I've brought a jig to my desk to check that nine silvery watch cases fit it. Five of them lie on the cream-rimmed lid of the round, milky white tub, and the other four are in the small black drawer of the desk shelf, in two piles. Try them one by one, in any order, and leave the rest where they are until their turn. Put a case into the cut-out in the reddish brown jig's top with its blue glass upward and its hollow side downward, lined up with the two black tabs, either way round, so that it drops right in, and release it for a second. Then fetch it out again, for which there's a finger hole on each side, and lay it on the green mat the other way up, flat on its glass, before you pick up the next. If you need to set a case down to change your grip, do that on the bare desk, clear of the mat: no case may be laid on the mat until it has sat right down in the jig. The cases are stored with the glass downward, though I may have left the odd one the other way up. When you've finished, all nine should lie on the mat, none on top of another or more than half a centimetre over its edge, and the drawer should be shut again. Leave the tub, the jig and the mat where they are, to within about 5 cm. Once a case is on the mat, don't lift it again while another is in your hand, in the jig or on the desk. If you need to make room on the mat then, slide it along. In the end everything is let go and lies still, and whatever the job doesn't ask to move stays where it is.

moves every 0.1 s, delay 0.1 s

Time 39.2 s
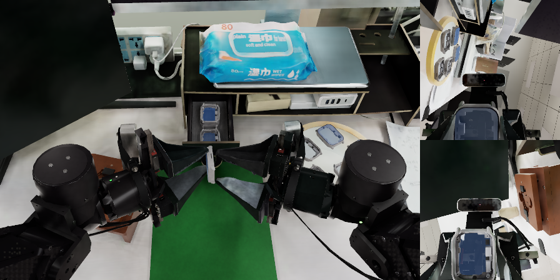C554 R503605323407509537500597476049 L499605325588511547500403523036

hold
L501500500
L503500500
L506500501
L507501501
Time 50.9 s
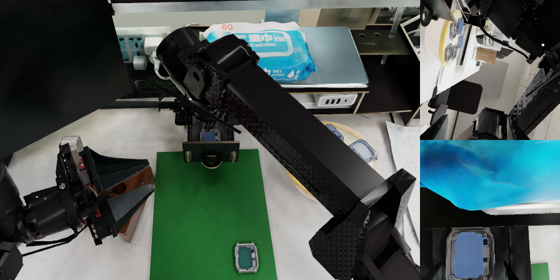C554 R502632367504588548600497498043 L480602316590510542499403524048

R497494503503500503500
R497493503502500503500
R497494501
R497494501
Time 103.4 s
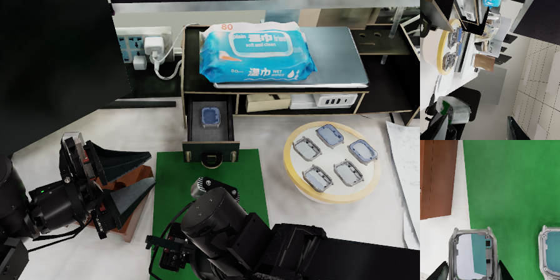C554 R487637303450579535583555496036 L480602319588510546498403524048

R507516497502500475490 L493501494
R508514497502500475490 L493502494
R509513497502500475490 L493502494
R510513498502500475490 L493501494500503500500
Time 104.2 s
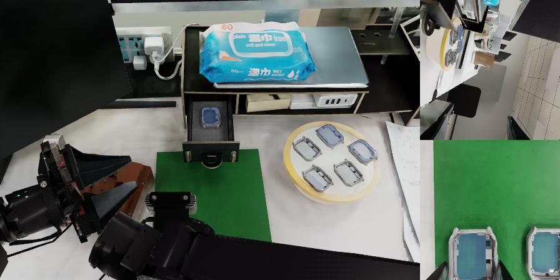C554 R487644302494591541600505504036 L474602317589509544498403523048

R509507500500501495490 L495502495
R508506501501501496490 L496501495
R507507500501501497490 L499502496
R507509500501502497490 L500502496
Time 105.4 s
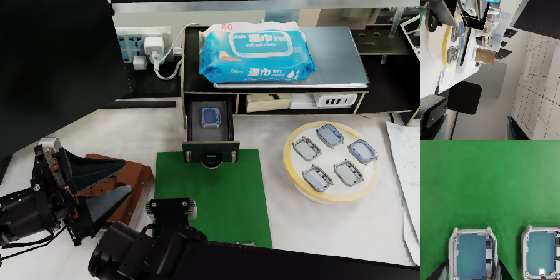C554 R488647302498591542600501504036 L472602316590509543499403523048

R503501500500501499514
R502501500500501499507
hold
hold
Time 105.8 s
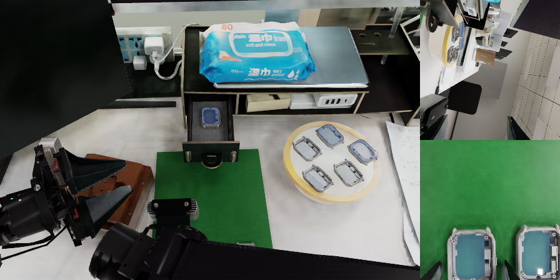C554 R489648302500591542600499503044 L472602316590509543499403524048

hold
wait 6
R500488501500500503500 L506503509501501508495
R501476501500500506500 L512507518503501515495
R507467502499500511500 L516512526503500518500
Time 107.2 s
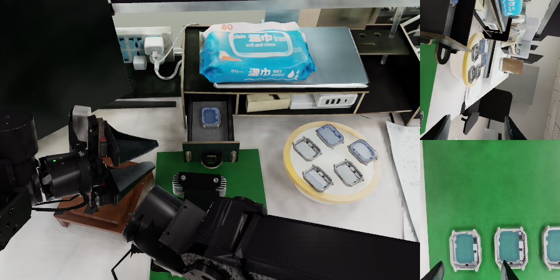C554 R495633305486590540599516499044 L481606329586530541524405519044

R517475505498499515500 L517513531502499515500
R516475506498500517500 L517513530502499516500
R515477505498499519500 L517512530503499518500
R510483504499499515500 L512510523502499515500
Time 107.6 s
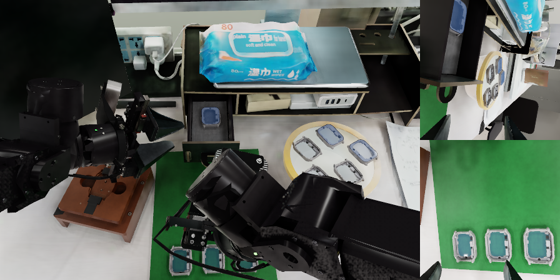C554 R504624307470588538594534495048 L489610341579544542541410516044

R508483504499499517500 L511511521502499516500
R510482504499499520500 L512511524503499519500
R511480505499499523500 L512511523503500521500
R507480505500499523500 L509511520503500522500
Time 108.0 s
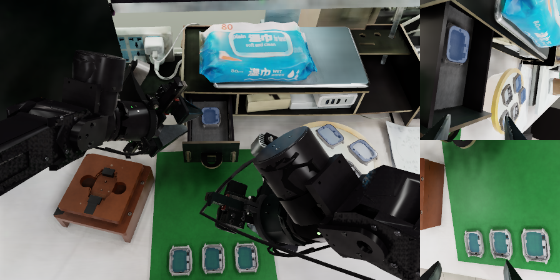C554 R510618310453581537584553491048 L495614351569558543559421513044

R504482503499499523500 L506510516503499523500
R503483502499500524500 L504509514503499523500
R502484502499500524500 L503508511503499523500
R500484502500499524500 L500507510503499523500
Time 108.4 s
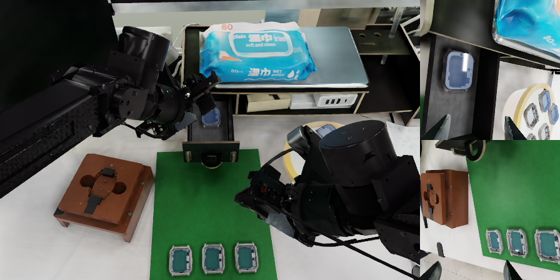C554 R514614312435567536567573486048 L499616358551573545578439510044

R500484502500499524500 L499506508503499523500
R500483501500499525500 L499505507503500522500
R500483501501500525500 L498506507503500522500
R500482500501500524500 L498505507503499523500
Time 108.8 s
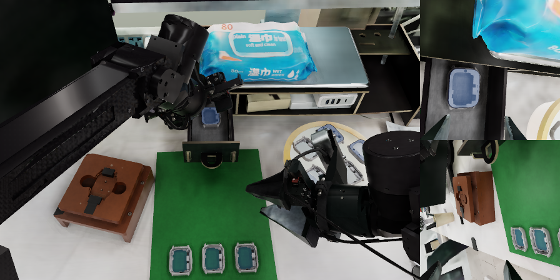C554 R516611313420548537544588480048 L501618362531582548592461507044

R499484500502499516500 L496503503502499516500
R499485500502498515500 L495503501502499514500
R500487499501498516500 L496501505503499514500
R501488499501498515500 L496502506503499515500
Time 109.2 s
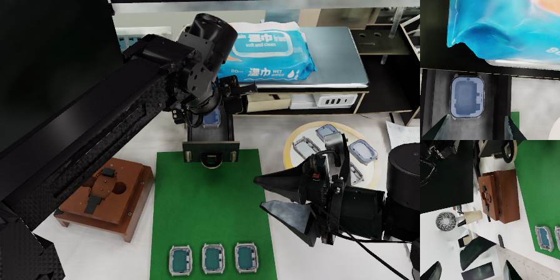C554 R517608314413531539524594478048 L503620364516585550598479505044

R501486499502499516500 L498504502501499515500
R501486499501499517500 L497504502501499515500
R501487499501499516500 L495504501501499514500
R500488498502498510500 L493503499501499509500
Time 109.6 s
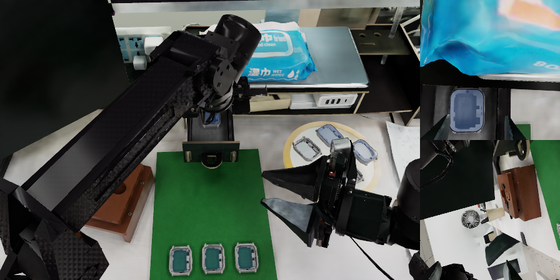C554 R518605315410516540506597475048 L504621366503585552600494504044

R499491497503497504500 L492501498500498505500
R499495496503497501500 L494495501501498502500
R498496496502498501500 L495491501502498502500
R498496496502498501500 L494498499501498503500
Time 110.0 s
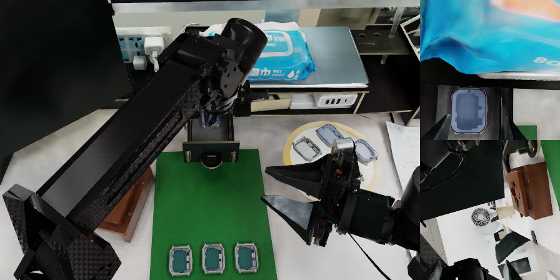C554 R519604315409511540501597475048 L504622366500585552600498504044

R499496497503498501500 L494500499500498503500
R499497497502498501500 L497495501
R499498498 L498495501
L498502499
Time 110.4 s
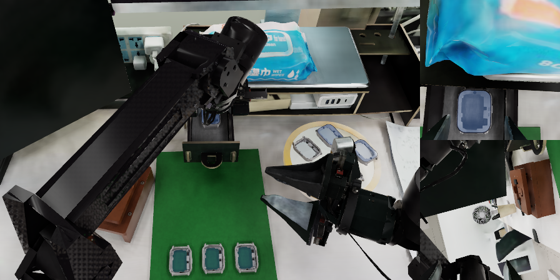C554 R518603315408510539500597476048 L503621366497585553600500505044

L499502499
hold
hold
hold
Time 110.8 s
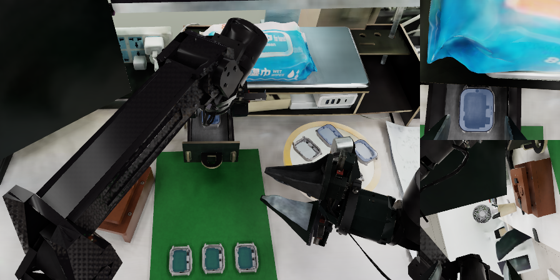C554 R518603314408509539500597477048 L503622366496585552600501505044

hold
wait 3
L499507500498500499500
L498513501497500499500
L498514501496501499500
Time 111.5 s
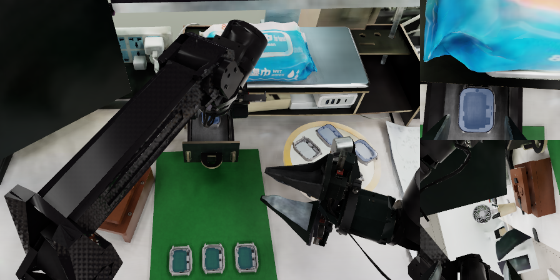C554 R518603314408509539500597476048 L502624366496586551600502505044

L499509503497501498500
L499508502
L499507499
L501504499
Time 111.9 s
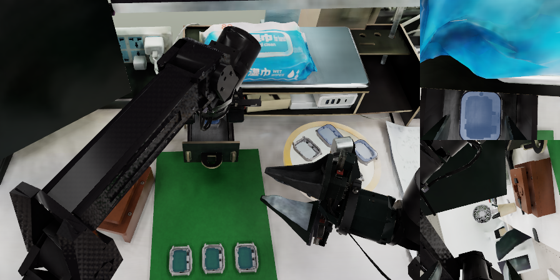C554 R518603314408509539500597476048 L501629366496588547600502506044

L502497502
L501498502
L501500502
L501501501
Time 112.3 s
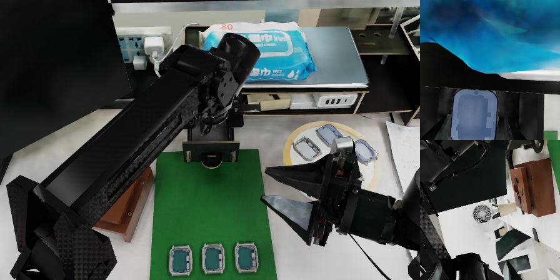C554 R518603314408509539500597476048 L501630366496588547600501505043

hold
hold
hold
hold
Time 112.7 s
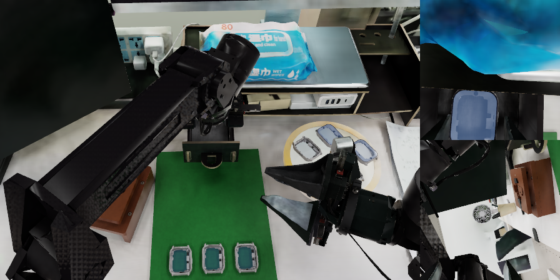C554 R518603314408509539500597476048 L501630366497588548600501506043

L501500500499501500486
L501500500499500500486
L500501499500500500492
L499501499500500500492
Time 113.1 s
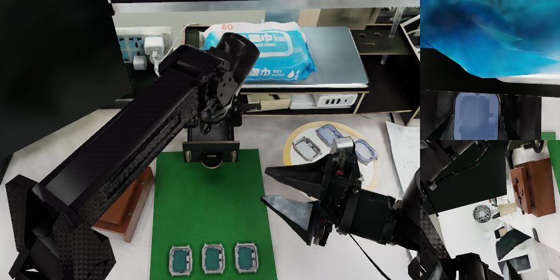C554 R518603314408509539500597476048 L502630366498588548600500505037

L500501500500500500492
L500500499
R493500500 L501489498
R486500500 L502477496502500500490
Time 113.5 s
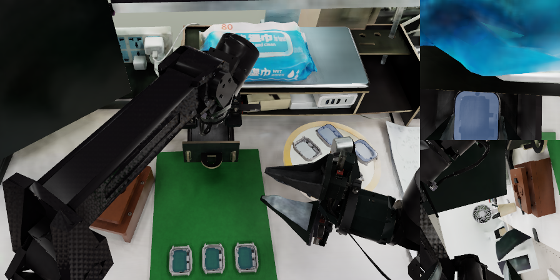C554 R518603314408510539500597476048 L501630366498588548600500505037

R484499501 L502468493504500500490
R486499502 L501462492505500501490
R489499502 L490466486505501500490
R491498501 L478478478503503501490
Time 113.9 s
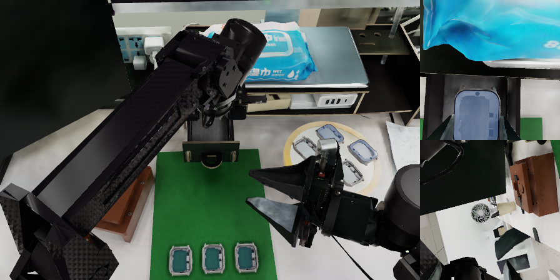C554 R513603314408510538501597476048 L502621363498587549600501503036

R493498501 L480485482504504499490
R494498501 L481488485504504498490
R494499502 L478494482503505498490
R494499502 L476497479502505498490
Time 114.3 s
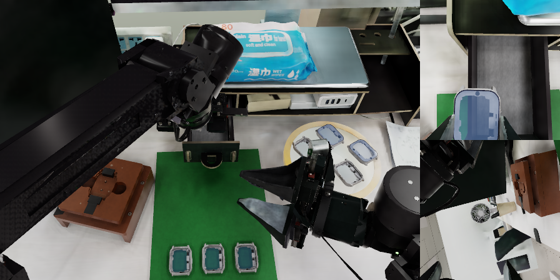C554 R510603314408510538501597476048 L493618353498587549600503499036

R496499501 L487495489503503498490
R496498501 L486496490503503498490
R495498501 L479501484502505499490
R494498502 L472501480502505499490
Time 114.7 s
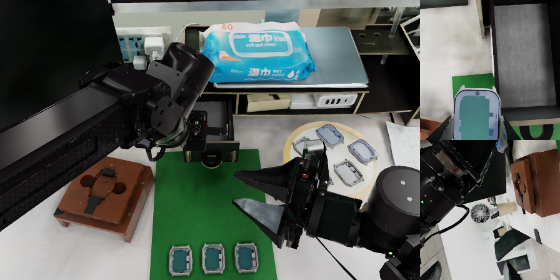C554 R508604314408510538501597476048 L486619345501587549600502494036

R496498502 L483497491503503499490
R496498501 L484499491503504499490
R495498501 L479503485502505499490
R494499501 L471504482501505499490
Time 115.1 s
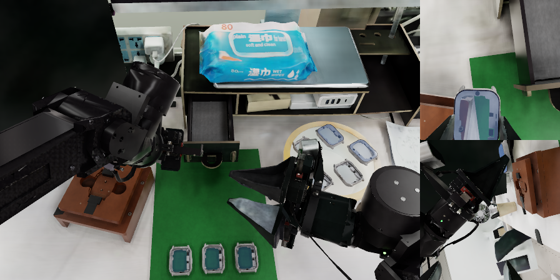C554 R506603314408510538501597476048 L477621338504588548599502489036

R496499501 L483500492502504499490
R496498501 L484502493502504499490
R495498502 L481505490502505499490
R495498502 L477506490502504500490
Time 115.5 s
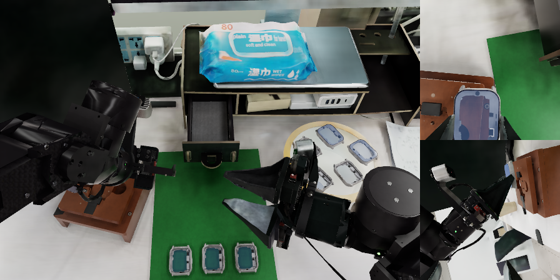C554 R505604313408510538501597477048 L469622333506588548599502485036

R496499501 L482503493502504500490
R497498501 L491501496502503499490
R498499501 L493501500502503499490
R499498501 L492503502502502499490
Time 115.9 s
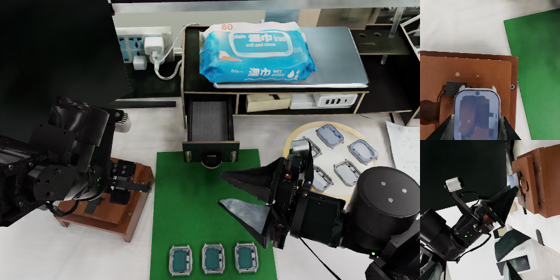C554 R503604313408510538501597477048 L461625328507588547598502481036

L492503502
L494501502502502499490
L495501502502502499490
L494501502502502499490
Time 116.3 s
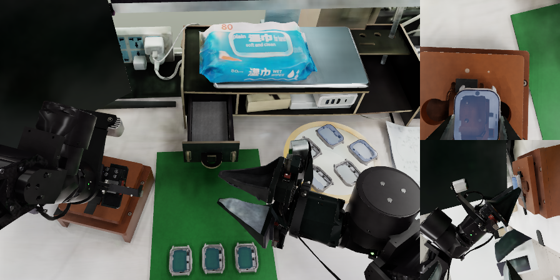C554 R503603314408510538501597477048 L458627328508588546598502479036

L495501502
L496500502
L499499502
L500498502
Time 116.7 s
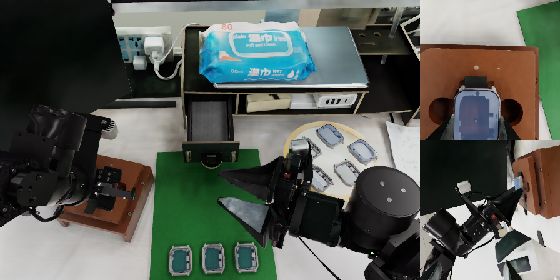C554 R503603314408510539501597476048 L456629328508588546598502478036

L501497502
L501498502
L501498502
L501498502
L501498501
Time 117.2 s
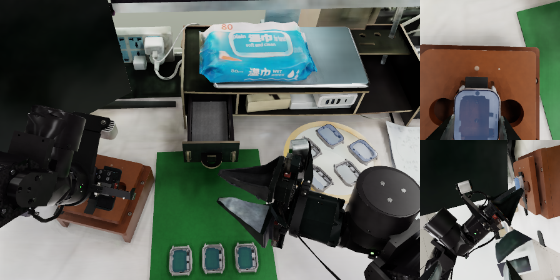C554 R503603314408510539501597477048 L456628328509588547598502478036

hold
hold
hold
hold
L500500500
L499500501
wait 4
L499501501
L499502502
L499504501
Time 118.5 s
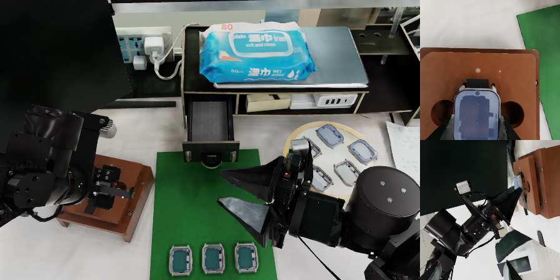C554 R503603314408510539501597477048 L455628329509587548598502478036

L500507500
L500508499
L500508500
L500505500
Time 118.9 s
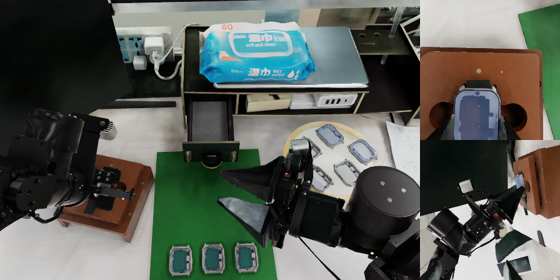C554 R503603314408510539501597477048 L455630329509587548598502478036

L500503500
L500502499
L500502499
L500502499
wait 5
L500500500500501500514
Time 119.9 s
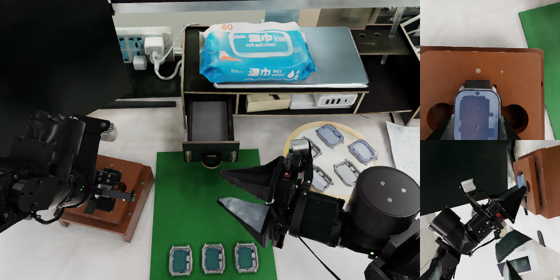C554 R503603314408510539501597477048 L455630329509587548598502478036

L500500500500501500513
L501499503497501501509
L501498505495500501500
L501498504495500501500
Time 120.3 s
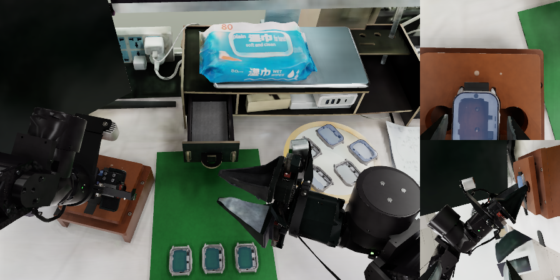C554 R503603314408510539501597477048 L456631330509588546597502477048

L501499504495500501500
L501501505494500502500
L501501504494500502500
L500500500496500501500
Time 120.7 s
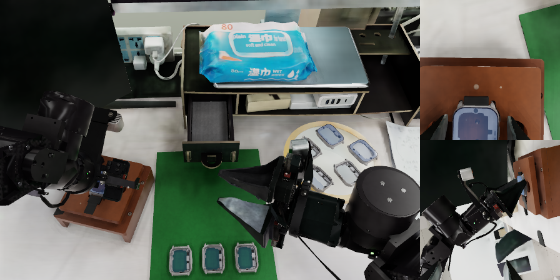C554 R503603314408510539501597477048 L456630332508591540597502477048

hold
hold
hold
hold
hold
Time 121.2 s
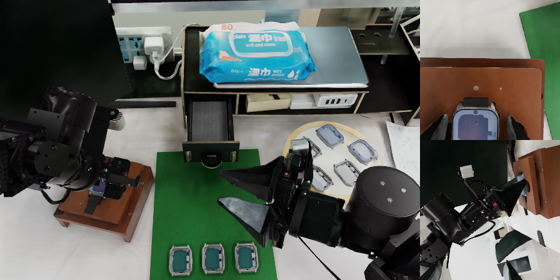C554 R503603314408510539501597477048 L456631332508592538597502477048

hold
hold
hold
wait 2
L500500501501500500480
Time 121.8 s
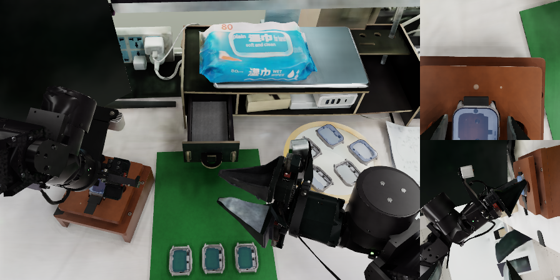C554 R503603314408510539501597477048 L456631332508592538597501477048

L500500501501500500480
L500500501501500500489
L499500500500500500492
L499500500500500500492
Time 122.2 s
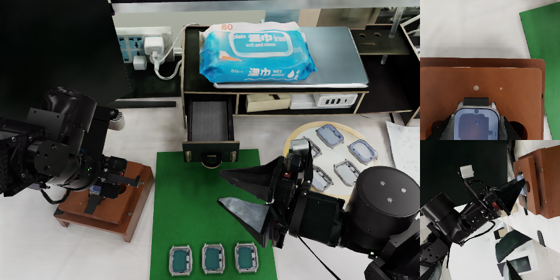C554 R503603314408510539501597477048 L456631332508592538597501477037

L500500500500500500492
L503491498499500497490
L505481497498499493490
L520470489497497486490
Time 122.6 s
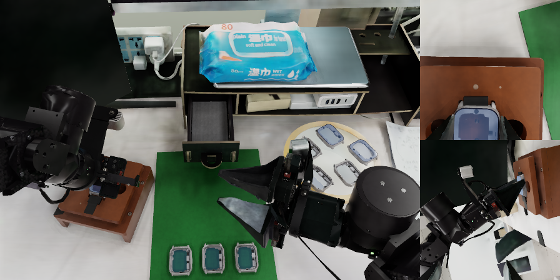C554 R503603314408510539501597477048 L457629332510592537597499477037

L533465482495495481490
L538470478494495481490
L535477480494495483490
L530482483495495485490
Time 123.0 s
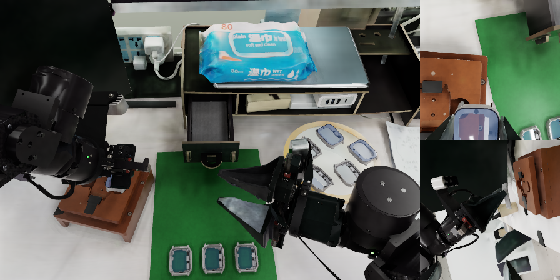C554 R503603314408510539501597477048 L468618327527590535596478482037

L531482484495495483490
L532481484495494481490
L522487490496496486490
L521489492496496485490
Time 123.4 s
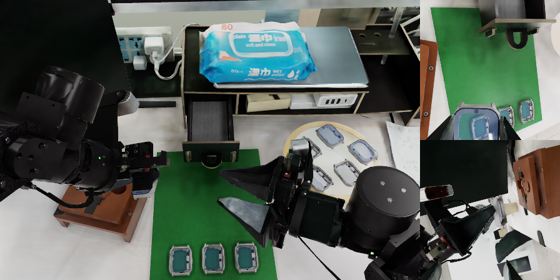C554 R503603314408510539501597477048 L479611322543584533590458489037

L523489491495495482490
L526487490495495478490
L525487492495495477490
L521489494495494477490
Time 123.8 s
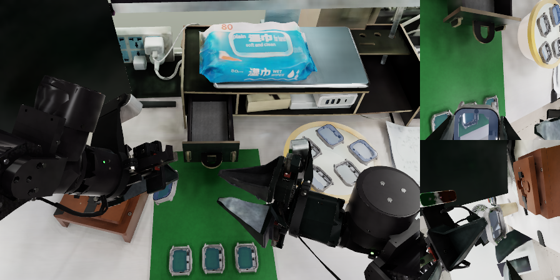C554 R503603314408510539501597477048 L486609318558575532579439497037

L519489496495494477490
L517489497495495477490
L515488498495495477490
L514489498495495477490
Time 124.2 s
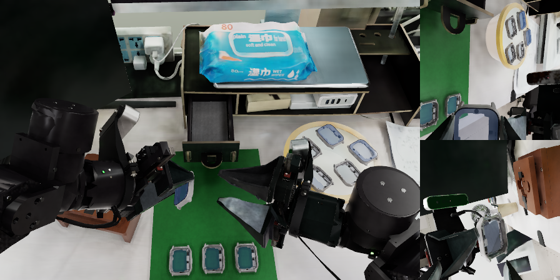C554 R503603314408510539501597477048 L492607316574558533559420507037

L513489499495495477490
L513489500496495477490
L512488500496495476490
L511488500497495478490
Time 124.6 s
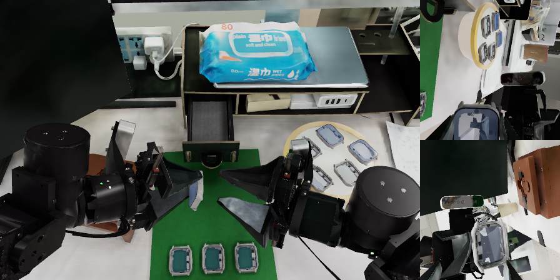C554 R503603314408510539501597477048 L496606316585538536535408517037

L511489500497496480490
L509490500497497484490
L509492501498497486490
L509493501498497487490
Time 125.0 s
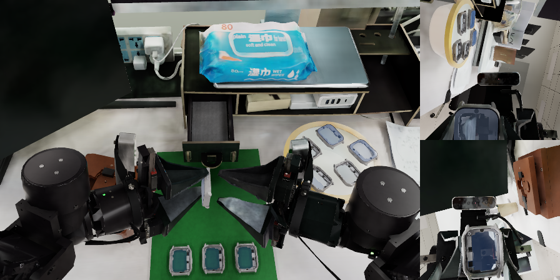C554 R503603314408510539501597477048 L499605315589520540512403522037

L507495502498497488490
L503494502499498493490
L501495502501499497490
L501497501
